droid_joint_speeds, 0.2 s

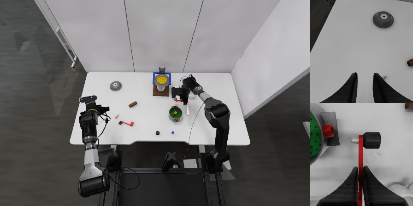R joints 23 122 -94 0 66 -69, 394 -137 84, 2 5 -100, 100 2 2, 5. L joints 15 49 -43 -1 46 1, 239 371 245, 64 18 -75, 26 -97 -1, 18. Camera -151 46 1043, 47 0 -88, 2 -100 1

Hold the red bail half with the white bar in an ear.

[0.03, -0.07, 0.32, 0.03, -0.19, -0.05, 1.00, 0.00, 0.00, 0.00, 0.00, 0.00, 0.00, 0.81]
